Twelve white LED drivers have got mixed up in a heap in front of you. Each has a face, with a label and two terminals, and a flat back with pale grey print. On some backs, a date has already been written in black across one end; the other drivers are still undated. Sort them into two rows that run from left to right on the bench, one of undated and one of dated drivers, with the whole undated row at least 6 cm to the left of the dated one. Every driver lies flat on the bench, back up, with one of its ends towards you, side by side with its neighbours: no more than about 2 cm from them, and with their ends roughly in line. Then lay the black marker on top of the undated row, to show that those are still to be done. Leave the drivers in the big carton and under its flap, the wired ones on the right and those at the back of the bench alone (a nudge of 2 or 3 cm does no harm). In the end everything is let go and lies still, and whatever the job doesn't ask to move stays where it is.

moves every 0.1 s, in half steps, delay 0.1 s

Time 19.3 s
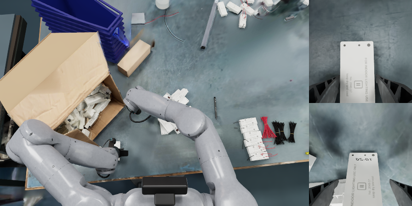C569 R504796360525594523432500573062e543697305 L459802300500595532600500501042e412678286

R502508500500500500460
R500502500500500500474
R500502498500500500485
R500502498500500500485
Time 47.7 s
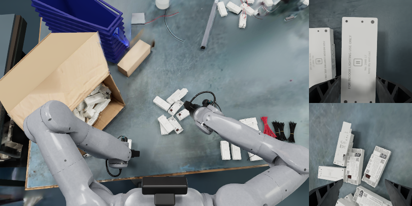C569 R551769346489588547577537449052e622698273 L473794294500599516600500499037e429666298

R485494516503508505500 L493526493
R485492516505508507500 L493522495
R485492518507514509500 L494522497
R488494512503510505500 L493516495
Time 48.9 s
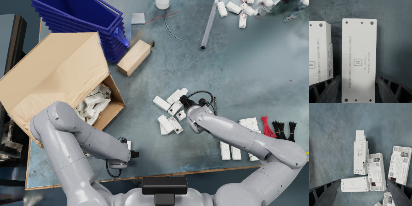C569 R545767352490582556560550437056e618702277 L472802294500599516600499501043e430672300

R493494507505510505500 L497502495
R495496503 L497502495
R497496504
R499496504
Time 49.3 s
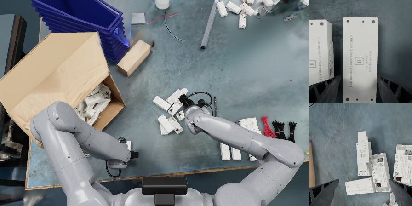C569 R544767353491581558554553435061e617704278 L472802294500599516600500501042e430672300

R501496504
R502496502
R502498502
R502498502
R501496504
R501496504
R501496504
R501496504
R501496504
R501496504
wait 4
R496522513502498500482
R492544527502498502482
R488562526500496502489
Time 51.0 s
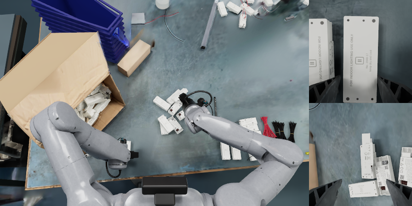C569 R543768356491579561554555436049e616705278 L472802294500599516600500501042e430672300

R486562526
R486562526500496500500
R485560530
R487560528
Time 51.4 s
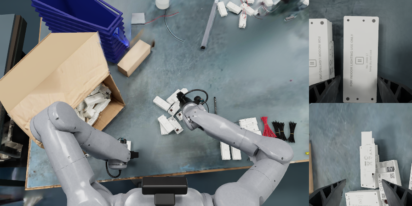C569 R541779364489578562555557438043e611710281 L472802294500599516600500501042e430672300

R487556528
R488546522 L500472500
R489538516 L500446500
R490530511 L503432509502500498500
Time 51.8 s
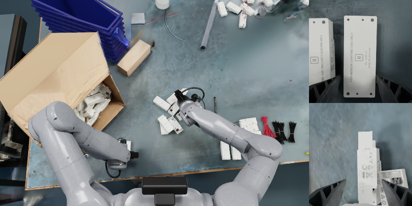C569 R540788370489578562555557438043e606714283 L472798293500599515600500501042e429669299

R491526507 L506430511505502497500
R493520503 L518436523507502495500
R494516501 L529442533507502493500
R494512499498498502466 L538448543509504493500
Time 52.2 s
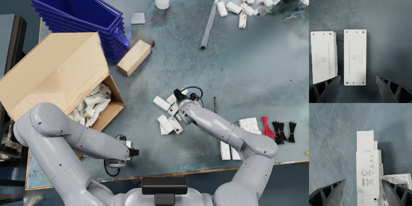C569 R539792373489578562555557438043e603716285 L475786295503598517600497500042e426659294

R495508495498498502466 L541452545509504493500
R497506495498500500480 L544454544510504491504
R497506495498500500484 L543456546510504491500e490490488
R497480495500500500484 L545458546508504491500e489496490
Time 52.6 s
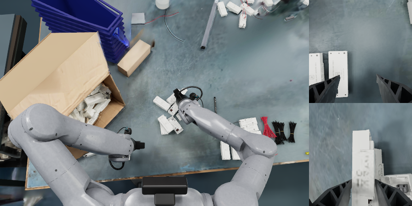C569 R539792373488578561555557438026e603716285 L483776303509597523600492496044e425653291

R499456494500500500484 L545458548508502491500
R499434496506492503490 L545458548509502493500
R501428494511484506490 L545458548509504493500
R505432483515480507490e549480461 L545458546510504491505e494504497
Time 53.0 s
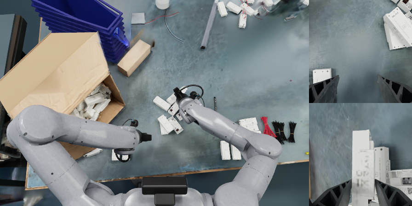C569 R538783372484577562556559442026e607713283 L492769312515595527599486494045e425652290

R506434473517480507490e552480454 L545458548510504491505e490510498
R507446459515480507490 L545460544508502491500
R509452457515478505490 L543460546508502491500
R509460459515478505490 L544458544507504493500
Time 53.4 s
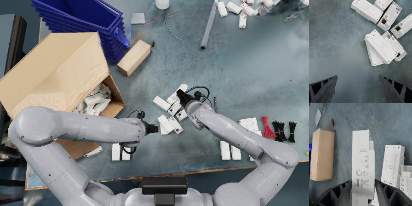C569 R537770366470567568561568459026e616708275 L501761320521592532598481491050e425652290

R508466461515480507490 L545456546509504493500
R506472462515480507490 L547456546510504491500e501514508
R508476465515478505490 L545458544508504491500e496522510
R507482467515478505490 L544462542506502491506
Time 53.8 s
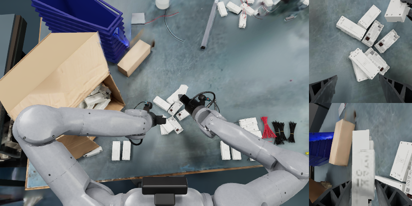C569 R537761360456556570562576479026e623703267 L509752329527589536596477487050e427652291

R507486471515480507490 L542462541507502493506
R506490473513480506490 L541464537507504493505
R506492475513478504490 L537466534508504491500e501516508
R507494481515478505490 L532470530508504491500e495522507
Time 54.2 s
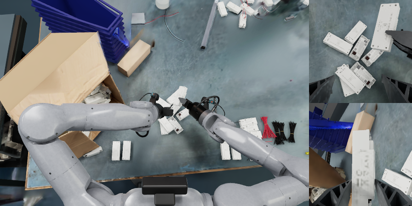C569 R537757354442544568560580499026e627699260 L518745337532586540595472483056e428653293

R507496483515480507490 L526476525508504491500
R507498485513480506490 L523478522508504491500
R507500485513480504490 L521480522507502493500
R506500489515480505490 L519482519507502493500
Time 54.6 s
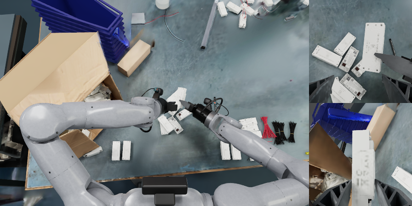C569 R537754351429533562554582519026e628698258 L523741342538582543592468479056e428656294

R504502488513480506490 L520482515508504491500e493516503
R503504494508488503490 L511490510503502494500e491518503
R500506498 L507492509503500494506
R497504495 L509490510505502495506
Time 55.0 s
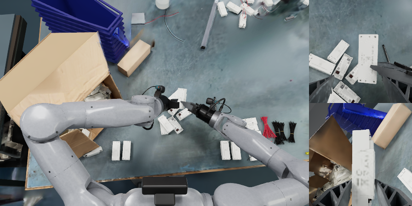C569 R538753350422525557549581532026e628698258 L526738344543578546590464476058e427658294

R497504495 L507490507505502495500
R497504495 L507492507505502495500
R497504495 L507492507505502495500
R497504495 L505494505503502494500
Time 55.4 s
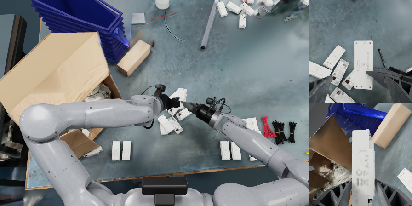C569 R538753350422525557549581532026e628698258 L527737346547575548588462473062e426659294

R497504495 L505494505505502495500
R496502497 L505494507507502493500
L504498503
hold
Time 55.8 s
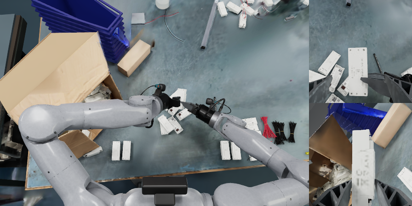C569 R538753350421525556549581532026e628698258 L529735347550571550586460470062e426660294

hold
hold
L510518512497504493500
L518536523494506487500
L518550529492506485495
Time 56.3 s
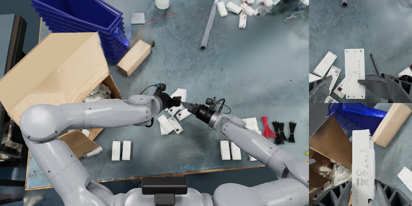C569 R538754350421525556549581532026e628699258 L530737348555569548584456468062e426662295

L522552528494506485495
L524550526494506489495
L528548525495506491500
L530540525499502494500
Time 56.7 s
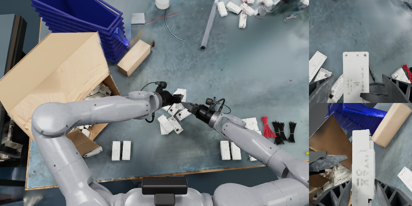C569 R538754350421525556549581532026e628699258 L536746354564564542577446466057e429670299

L531538521
L520520511498500500467
L508506503500500500467
L502496502500500500481
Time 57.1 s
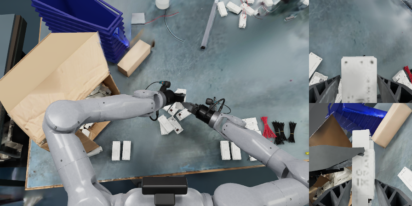C569 R538754350421525556549581532026e628699258 L540752357565564541576444466040e434675302

L502498502500500500486
L502498502500500500486
L502496502500500500486
R500500500500500500515 L502496502
R500500500500500500515 L502496502
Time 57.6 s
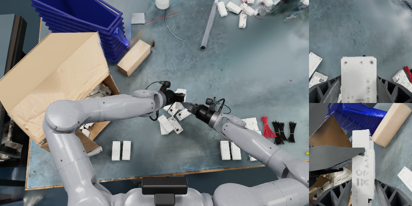C569 R538754350421526556549581532027e628699258 L540753357565564541576444466037e434675302

R500500500500500500511 L502496502
L502496502
hold
hold
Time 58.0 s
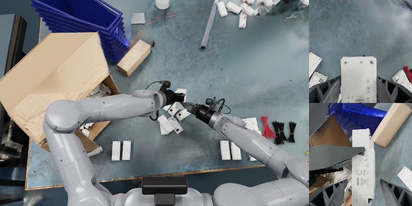C569 R538754350421526556549581532039e628698258 L540752357565564541576444466037e433674302

hold
R523492485 L484486489500500502490
R543486471 L467474478499498504490
R556488467499500494500 L453488468497496508490
R558494469496500489500 L446508459494494513490
R537494470497496481500 L449524453491494515490
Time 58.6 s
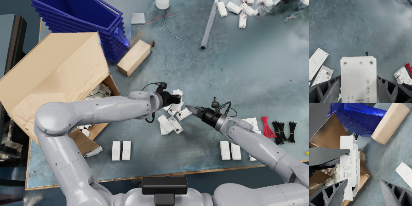C569 R545751344421527555550581532039e631693253 L533750352561567541579447469037e429671299

R523498473498492473500 L453526454492496513490
R504502478498490473500 L453532456491494515490
R492506485498490473500 L455534456491494515490
R482510487496490473506 L457536454492494513490
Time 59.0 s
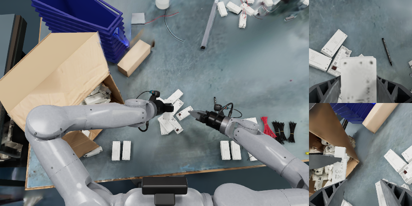C569 R547753337424543548561572533039e632688248 L524755343552576539586455475037e424669296

R479508491498490475506 L455536456492494513490
R473506490498488475505 L455536454491494515490
R473508492498488475500 L455536456491494515490
R470506495498488475500 L455536454491494515490
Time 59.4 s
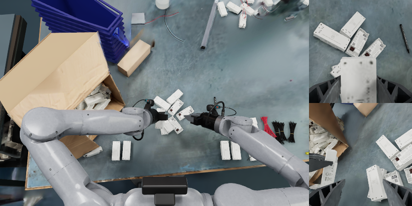C569 R544757334430557542571561535045e632688250 L516762336543582538590462480037e422668294

R470510495498488475500 L455536454491494515490
R466506495498488475505 L457536452492496513490
R468508495498488475505 L455538454492494513490
R466506496498488475500 L455538454491494515490
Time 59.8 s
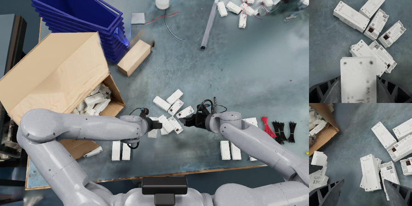C569 R539761332441573533579546540049e630692257 L506770326532589534595471487037e420669293

R466508496498488475500 L455538452491494515490
R464506496498486477500 L457538452491494515490
R466508495496488475500 L455540452491494515490
R472508497498488475506 L459542453491496515490
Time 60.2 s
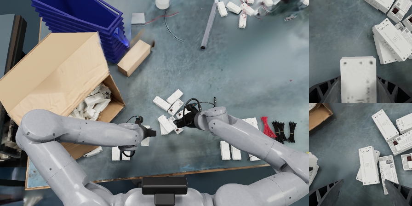C569 R533764330454585526583532545050e625696267 L496777317520593531598481493037e420670293

R472506499498486475506 L461544453490496514490
R478508500496488475505 L467548456490494514490
R478504500498488475500 L470552459491494515490
R482504501498488475500 L477556468492496513490
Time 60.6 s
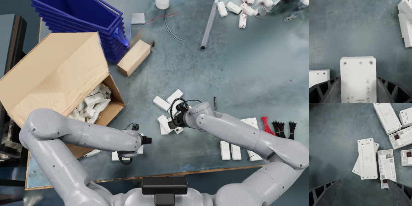C569 R529766329469593520584517551057e618699278 L489786309509596526600491497037e422673294

R484502501497490479500 L482552477492496513490
R489500504498492486500e471472542 L486542484494496511490
R491500505499492484500e471466540 L494534489497498506490
R497498508501494482500 L495530493
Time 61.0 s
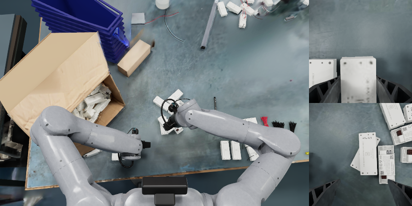C569 R527767328481597515582507557057e611697287 L486795306501598522600499500037e426679298

R493498507501494484500 L493528495
R495500503500496490500 L495518495
R497498506e490474513 L496514497
R501498504e497472508 L496514497
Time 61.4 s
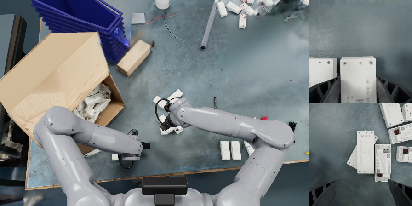C569 R526768328489598513580501560057e606693293 L485799305500598521600500501037e427682299

R505494509 L494516497
R501496506 L497514495
R501498504 L499514496
L499514496
